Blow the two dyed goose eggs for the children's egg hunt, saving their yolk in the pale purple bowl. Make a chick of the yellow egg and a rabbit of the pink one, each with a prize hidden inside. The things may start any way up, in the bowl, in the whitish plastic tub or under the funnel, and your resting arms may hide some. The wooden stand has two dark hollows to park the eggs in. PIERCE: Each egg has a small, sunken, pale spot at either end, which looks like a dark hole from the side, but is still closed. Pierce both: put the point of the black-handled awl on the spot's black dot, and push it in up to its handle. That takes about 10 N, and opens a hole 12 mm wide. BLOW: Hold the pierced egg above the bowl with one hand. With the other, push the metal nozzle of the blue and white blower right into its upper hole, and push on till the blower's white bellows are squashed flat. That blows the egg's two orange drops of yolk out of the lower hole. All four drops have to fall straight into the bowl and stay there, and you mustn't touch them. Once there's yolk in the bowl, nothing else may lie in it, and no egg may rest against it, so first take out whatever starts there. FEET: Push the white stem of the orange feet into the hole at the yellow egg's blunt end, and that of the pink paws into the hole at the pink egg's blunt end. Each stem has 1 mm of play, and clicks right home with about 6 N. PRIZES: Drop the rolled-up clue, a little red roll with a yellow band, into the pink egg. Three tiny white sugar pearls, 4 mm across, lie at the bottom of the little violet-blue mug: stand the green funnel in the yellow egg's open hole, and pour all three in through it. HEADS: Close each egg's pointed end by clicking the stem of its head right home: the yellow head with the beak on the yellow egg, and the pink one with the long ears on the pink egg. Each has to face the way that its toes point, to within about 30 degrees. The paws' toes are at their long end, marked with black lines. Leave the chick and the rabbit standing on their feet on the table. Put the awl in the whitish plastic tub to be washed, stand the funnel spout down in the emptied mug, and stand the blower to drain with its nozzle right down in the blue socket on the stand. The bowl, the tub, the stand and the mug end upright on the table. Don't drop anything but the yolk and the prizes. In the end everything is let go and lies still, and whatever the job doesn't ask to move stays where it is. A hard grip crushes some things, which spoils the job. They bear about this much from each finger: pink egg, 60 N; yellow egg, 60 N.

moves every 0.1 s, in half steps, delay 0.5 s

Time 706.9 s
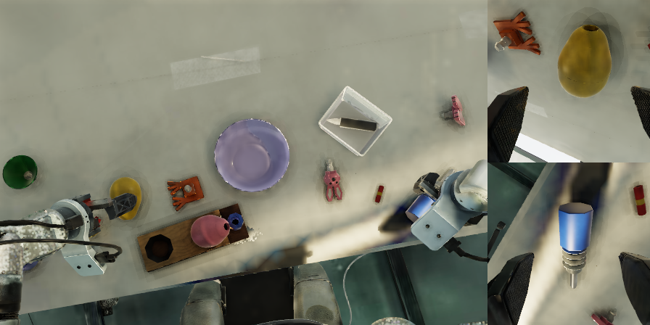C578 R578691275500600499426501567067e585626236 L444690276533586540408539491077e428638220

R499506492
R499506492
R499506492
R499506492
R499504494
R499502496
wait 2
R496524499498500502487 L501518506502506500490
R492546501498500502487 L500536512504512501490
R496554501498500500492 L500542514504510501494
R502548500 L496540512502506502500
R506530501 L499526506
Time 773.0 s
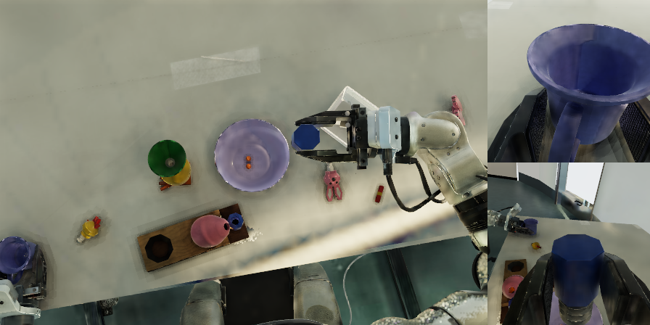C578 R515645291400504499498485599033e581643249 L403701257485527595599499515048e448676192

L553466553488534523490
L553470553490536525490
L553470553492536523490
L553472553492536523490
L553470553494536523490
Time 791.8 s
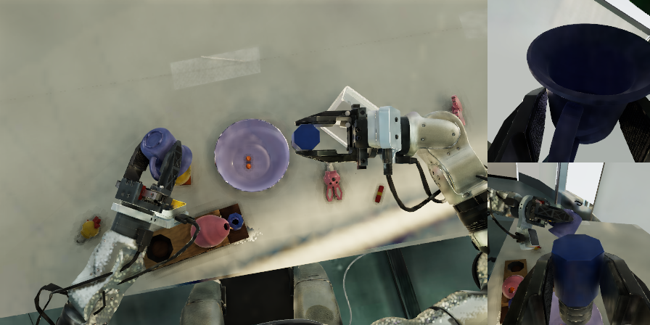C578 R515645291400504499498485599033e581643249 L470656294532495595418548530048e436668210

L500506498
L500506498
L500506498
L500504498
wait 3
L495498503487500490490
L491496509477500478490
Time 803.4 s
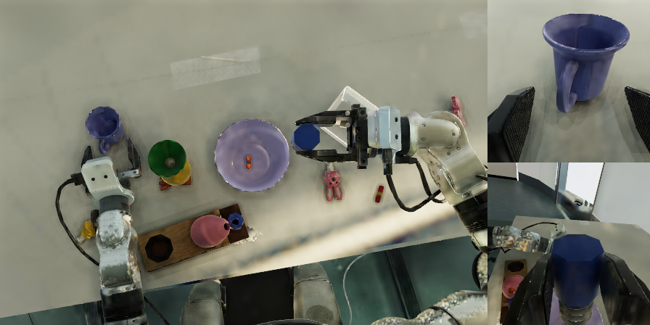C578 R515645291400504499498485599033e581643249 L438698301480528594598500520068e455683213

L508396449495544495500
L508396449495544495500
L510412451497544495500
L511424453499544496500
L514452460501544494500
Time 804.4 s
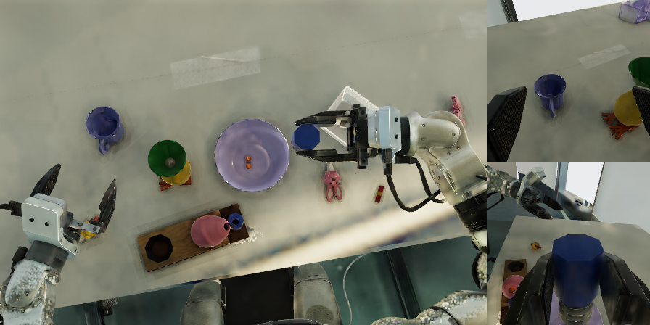C578 R515645291400504499498485599033e581643249 L442662281531530590594502467080e436667201

L534520503500514498500
L529520507500506500500
L525518508
L525518510
L519516509
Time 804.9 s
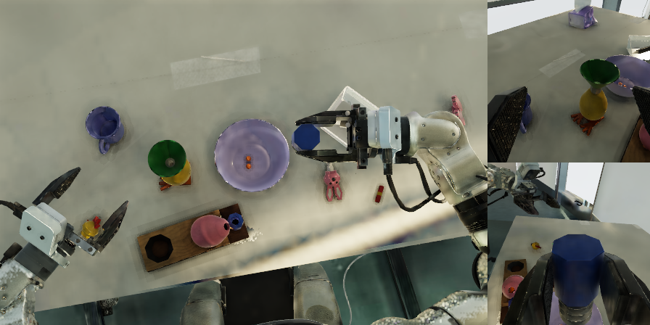C578 R515645291400504499498485599033e581643249 L451661278556525579581502442080e435665201

L513514506498500498500
L511512506
L509512505
L509510505
L507510505
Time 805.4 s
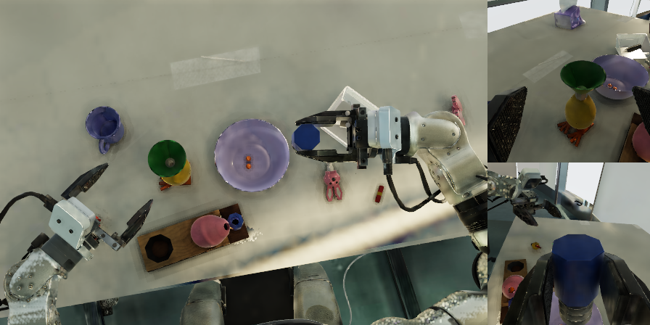C578 R515645291400504499498485599033e581643249 L458664280559524577579503439080e436668202

L506508503
L502506502
L498504500
L496504499
L494504499
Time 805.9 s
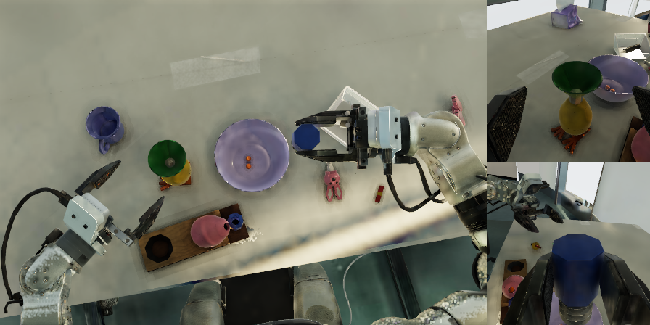C578 R515645291400504499498485599033e581643249 L461666281560524576578502438080e437669203

L494504499
L494504499
L494504499
L494504499
L494504499
L494504499
L494502501
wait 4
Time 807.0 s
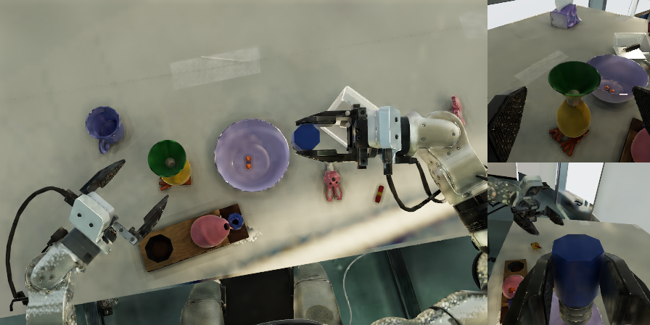C578 R515645291400504499498485599033e581643249 L462667281560525576579502438080e437669204

L512512514500498502500
L524524530497498504500
L523524524
L521524521
L521522523
L517516521
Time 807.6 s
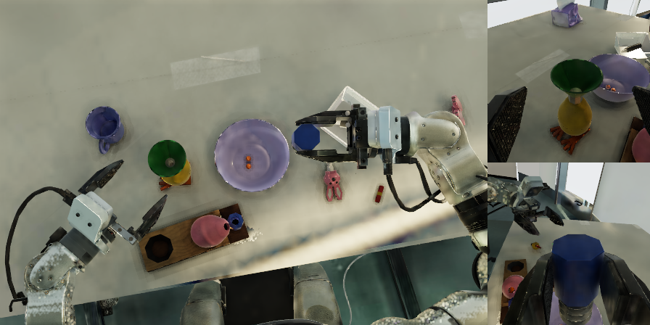C578 R515645291400504499498485599033e581643249 L462667282559524577579502439080e438670204

L515516519
L514512516
L515510519
L510508512
L511508510
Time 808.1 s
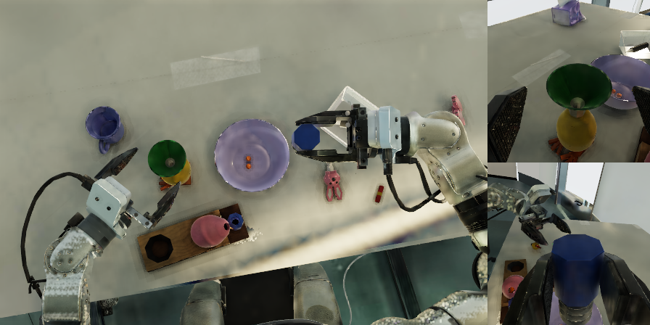C578 R515645291400504499498485599033e581643249 L466671288558526577579502439080e439672209

L511506510
L512504512
L512506514
L512506512
L509504507
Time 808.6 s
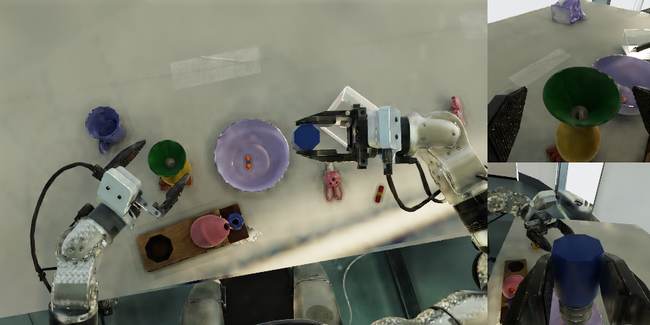C578 R515645291400504499498485599033e581643249 L468673291558527577580502439080e440673212

L506502503
L504500501500500500460
L504500501500500500460
L504498501500500500460
L504498501500500500460
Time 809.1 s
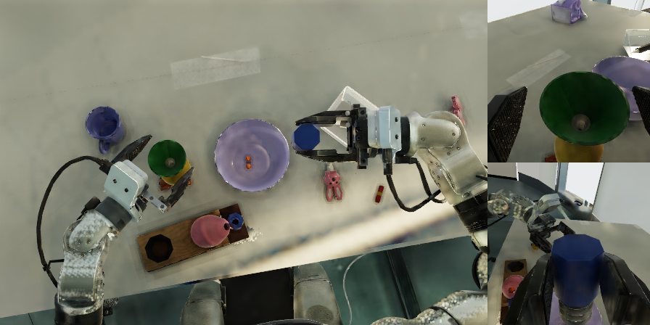C578 R515645291400504499498485599033e581643249 L470674293558527577580502439080e440673214

L504498501500500500460
L504500501500500500460
L504500499
L504498499
L504498499
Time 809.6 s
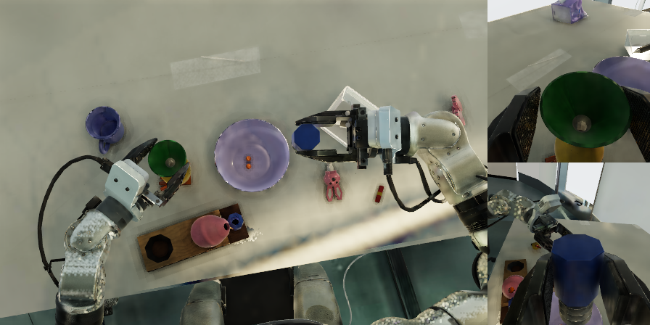C578 R515645291400504499498485599033e581643249 L470674293558527577580502440059e440674215

L504498499
L504498499
L504498499
L504500499
hold
L504498499
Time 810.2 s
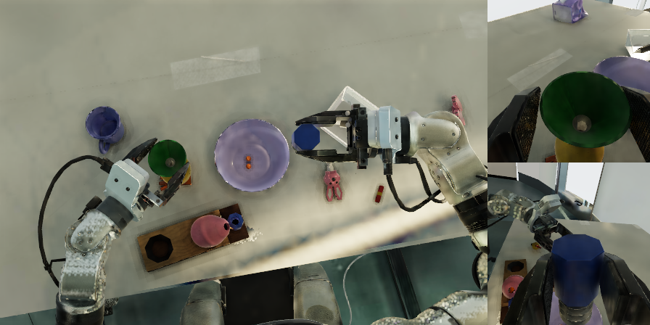C578 R515645291400504499498485599033e581643249 L470674293557527577580502440059e440673215

L504498499
L504498499
L504500499
L504500499
hold
L504498499
L504498499
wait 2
L495480503
L489458508500496500490
L466454523498488500490
L446464534498482498490
L431484542496478497490
L422496545497476495490
L427502543496476497490
L425508543498476500490
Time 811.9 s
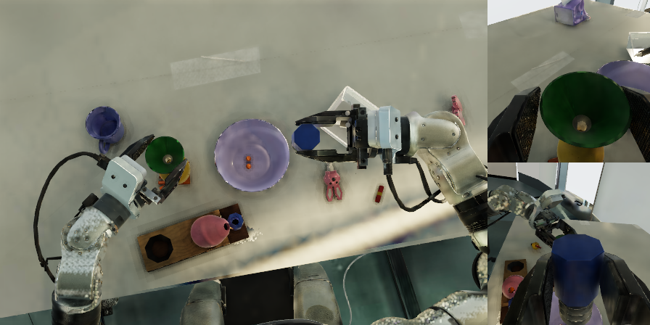C578 R515645291400504499498485599033e581643249 L468669295555527579582503442059e440672217

L427514543500476500490
L431518540500478500490
L455512528500486500490
L466516521500490500490
L473518518502492500490
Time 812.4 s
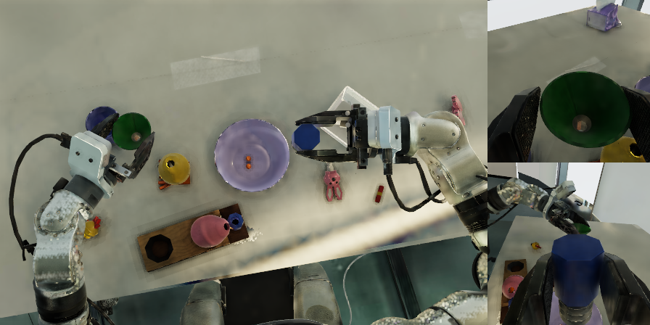C578 R515645291400504499498485599033e581643249 L454667304542528586590499456059e438669223

L473518518502492500490
L478514515502492502490
L482510513502494502490
L486506512
L488504512502496502490
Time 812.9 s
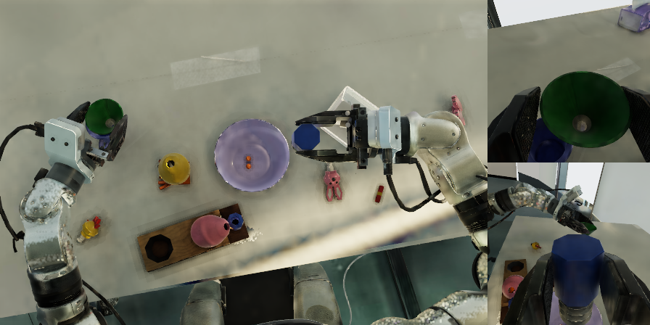C578 R515645291400504499498485599033e581643249 L444672310532528590595498468059e439669226

L490504511
L490504511502496500490
L491504509
L495500507
L497494506
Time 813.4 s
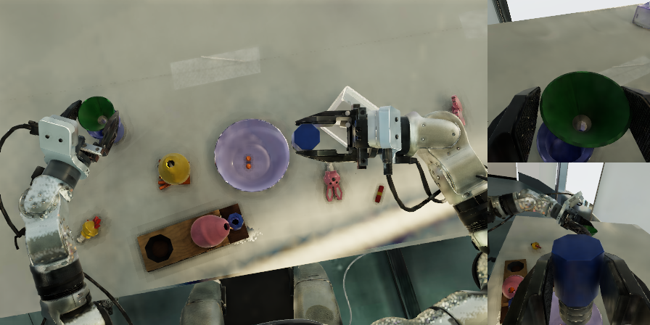C578 R515645291400504499498485599033e581643249 L440675313527528592596498472059e440669227

L501492504
L502492502
L502492502
L502494502
L501494504
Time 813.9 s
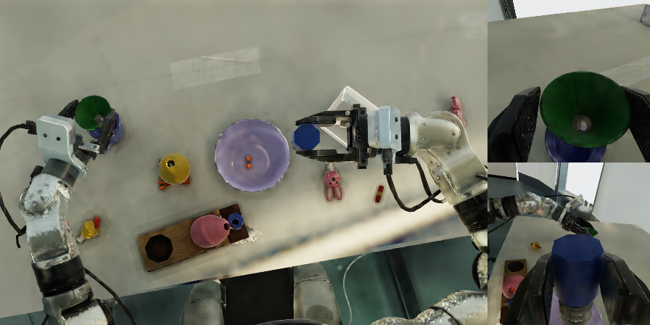C578 R515645291400504499498485599033e581643249 L438677314525528592597497474059e441669228

L501492504
L502494502
L504494503
L504492503
L504494503
L502494502
L502494502
L502494502
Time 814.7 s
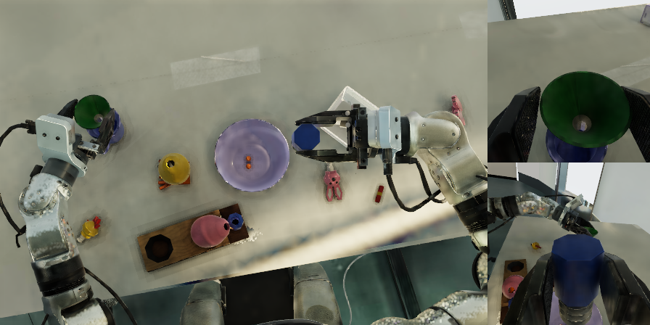C578 R515645291400504499498485599033e581643249 L438677314526528593597497474059e441669229

L502494502
L502494502
L502494502
L502494502
L502496502
L500496502
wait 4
L496516499502502502490
L494532499
L494538499
L498542500
L498538498
L500536498
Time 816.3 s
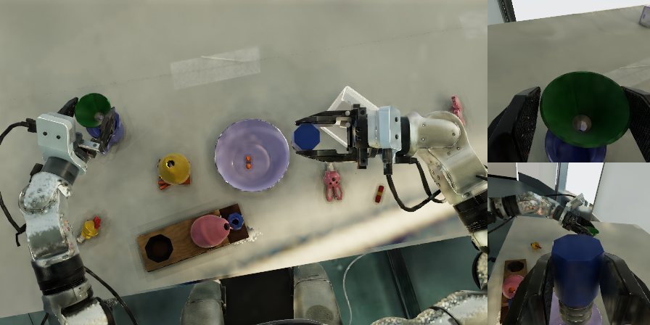C578 R515645291400504499498485599033e581643249 L438677314526528592596498473059e441669229

L502534498
L502536498
L502524498
L502512498
L504504501
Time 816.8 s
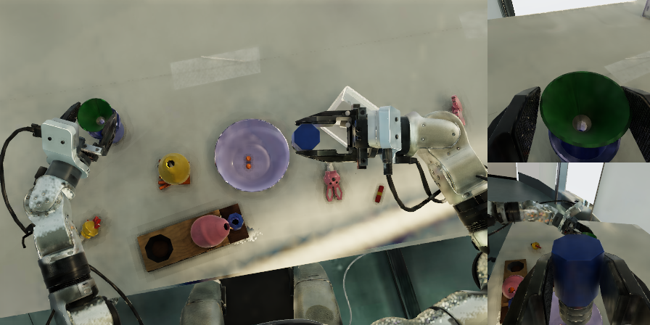C578 R515645291400504499498485599033e581643249 L437684314526527593596499473059e443671229

L504504501
L504504501498502500522
L506502501500502500522
L504502501500502500518
hold
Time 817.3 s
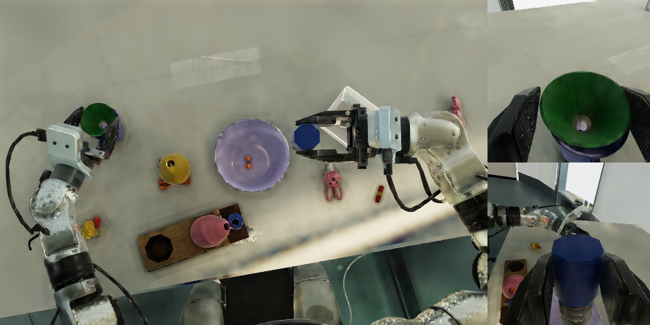C578 R515645291400504499498485599033e581643249 L436688314526527593596500473059e444671230

L504504499
L504502499
L504502501
L502504498
L502504498
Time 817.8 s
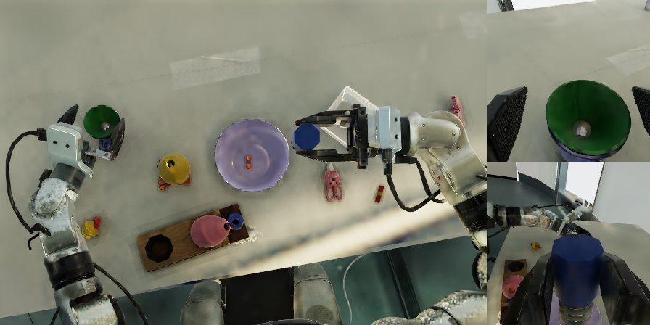C578 R515645291400504499498485599033e581643249 L437688314526527593596500473079e444671230

L497494477
L491484456
L486472443
L488462446500500498500
L490470448494500501500
L494476448489502506500
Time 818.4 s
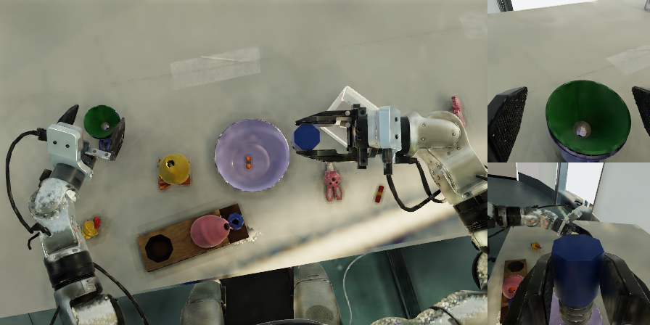C578 R515645291400504499498485599033e581643249 L436688313526528592596500472079e443671228

L495488453482502513487
L497498455475502518487
L496506457470504522492
L496510457466504523500
L499514455464506523500
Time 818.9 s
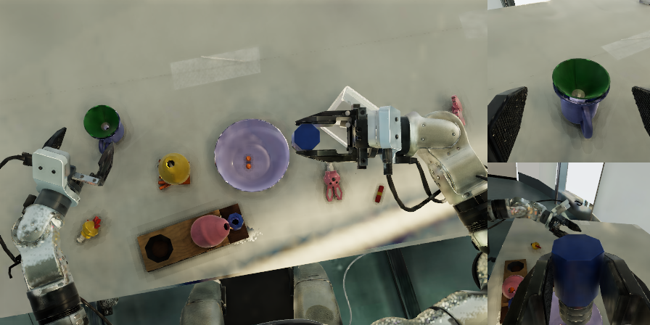C578 R515645291400504499498485599033e581643249 L433684301526533591596503472079e438671217

L499518453460508522500
L499520451460508520500
L497520451460508520500
L497518453461510518500
L495518453461512518500
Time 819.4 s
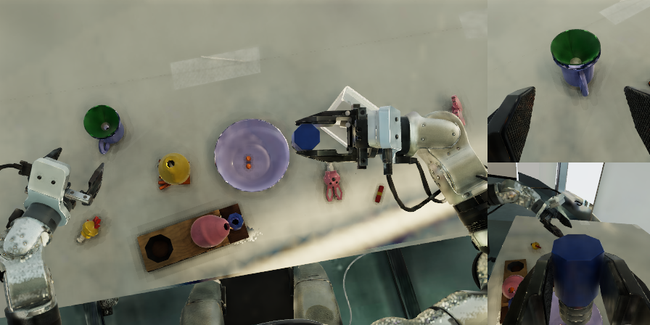C578 R515645291400504499498485599033e581643249 L432683292521556580593515466067e433663212

L493518452459514516500
L493518452459514516500
L489518452459514516500
L487522450459514514500
L485520453462512512500
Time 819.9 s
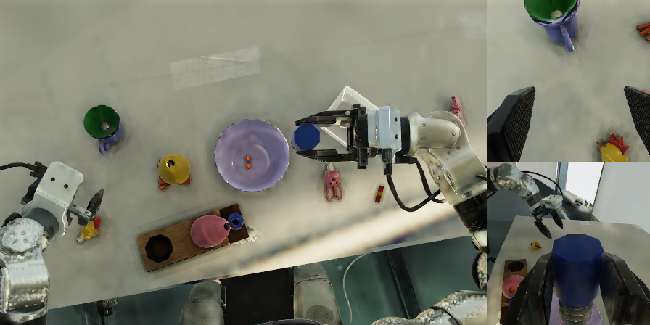C578 R515645291400504499498485599033e581643249 L432685282516579559585519452067e429653212

L486518459466510509500
L485514465471508508500
L488510476481504505500
L487508480485502506500
L489506482485502506500
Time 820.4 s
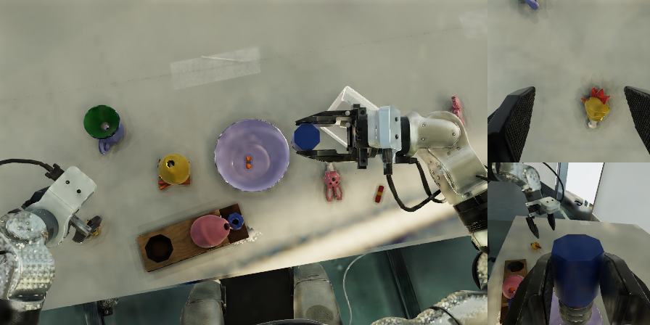C578 R515645291400504499498485599033e581643249 L433687273513594531575511434067e427644215

L487504482485504506500
L487506480483504505500
L487506480485504504500
L488504488491500505500
L489502494
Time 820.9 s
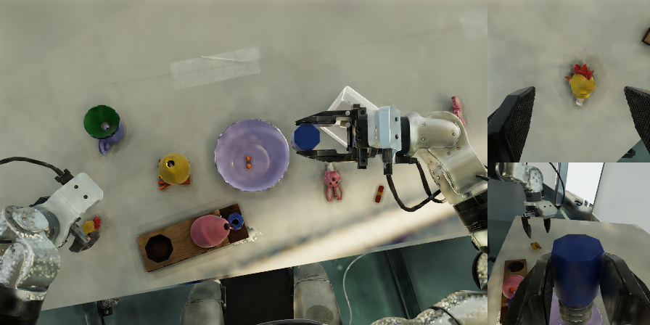C578 R515645291400504499498485599033e581643249 L432689268512598516569503428067e427641217

L490498500
L490500500
L492500501
L492500501
L492500501
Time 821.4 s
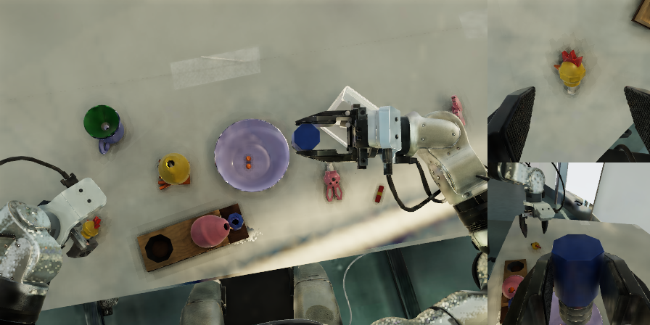C578 R515645291400504499498485599033e581643249 L432690265510599506565498424067e428641219

L492500501
L490500500
L490500500
L492500501
L492500501
L492500501
L492500501
L492500501
L490500500
L490500500
L492500501
L492500501
L492500501
L492500501
L492500501
L492500501
L490500500
L494500501
L496500501
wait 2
L497520504504500499485
L497538506506500499485
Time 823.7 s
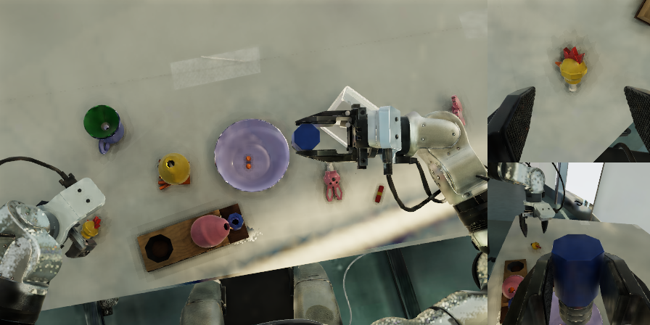C578 R515645291400504499498485599033e581643249 L431690265509599506566499425067e428641219

L501534506506500499492
L503526509
L505526507
L503528505
L500520500
L498516500
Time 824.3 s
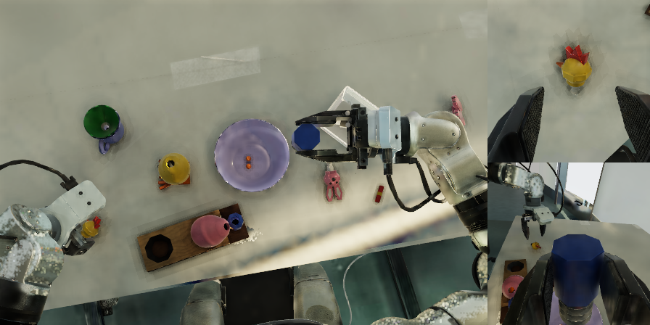C578 R515645291400504499498485599033e581643249 L430695265508599508566500425053e428643218

L500516502
L500518502
L500518500
L500518500
L500514500
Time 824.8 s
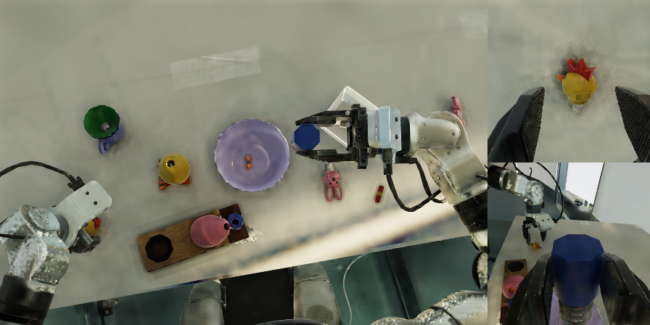C578 R515645291400504499498485599033e581643249 L431699266509599509566501425053e428646219

L500508500
L498504500
L500504500500502500460
L500502500500502500460
L500502500500500500462
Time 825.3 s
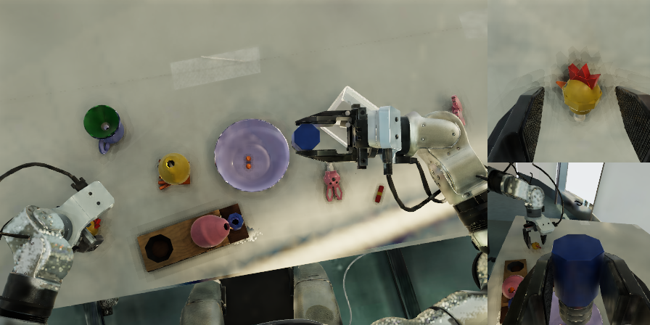C578 R515645291400504499498485599033e581643249 L431703266509599509567500426053e428648219

L500502498500500500472
L500502498500500500472
L500502498500500500472
hold
hold
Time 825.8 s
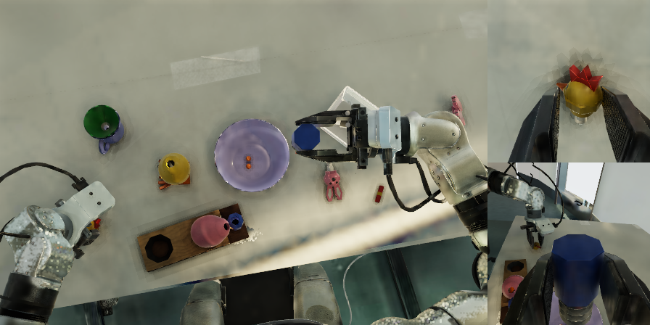C578 R515645291400504499498485599033e581643249 L431703266509599509566501425029e428648219

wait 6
L502478500502498498490
L502456502505498497490
L509444509512496490490
L514444514521494485490
L519450521528490478490
L520448529536490475490
L523446536539490470490
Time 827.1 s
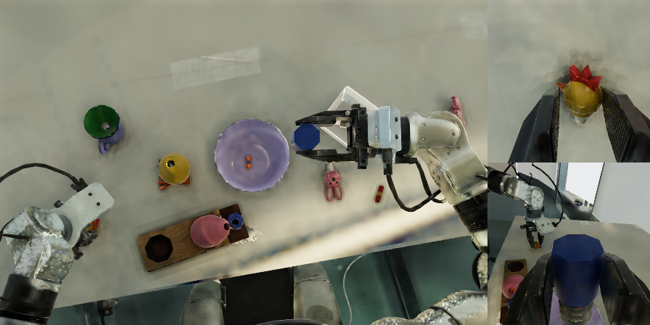C578 R515645291400504499498485599033e581643249 L430700266508599510567502426029e428647218

L521444538541490470490
L522442540541490468490
L521444536540490466490
L519442535538492465490
L517444533535490467490
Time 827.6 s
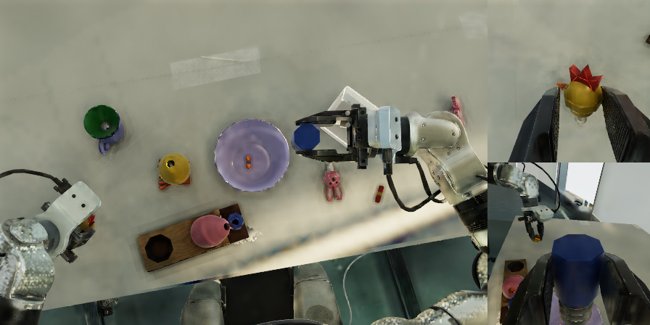C578 R515645291400504499498485599033e581643249 L433693268521594527573504432029e427645212

L523448532533486471490
L528452529532482475490
L536454528533478481490
L538456528532474487490
L542458527532472489490
